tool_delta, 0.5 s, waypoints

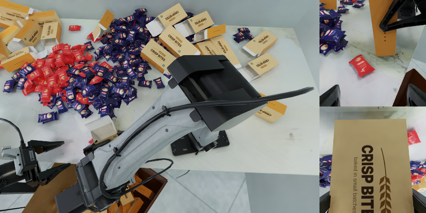R -149 503 134, -31 67 68, -90 2 -43, 67. L -286 520 93, 83 33 45, 47 3 -88, 69. Camera 599, 0 90 43, 100 0 0

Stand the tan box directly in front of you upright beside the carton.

R508506514498492500498 L507515507497510499499
